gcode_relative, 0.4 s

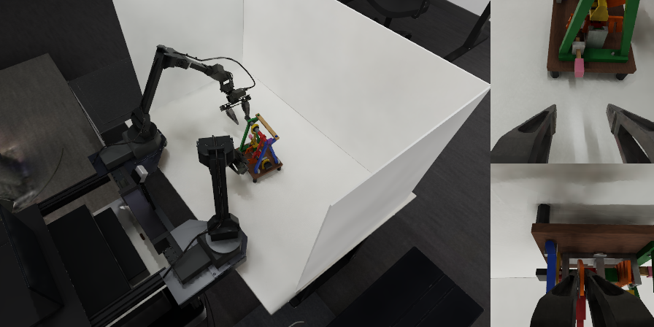R 284 -51 102, 65 -9 -76, 12 99 -2, 3. L 412 146 107, -9 -75 -65, -99 12 0, 49. Camera -222 -696 1231, 36 46 -81, 79 -61 0

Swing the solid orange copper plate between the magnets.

T1 G91 G1 X-13.4 Y0.7 Z11.9 A1.0 B7.7 C-0.1 S0.0
T2 G91 G1 X0.0 Y0.0 Z0.0 A0.0 B0.0 C0.0 S49.9
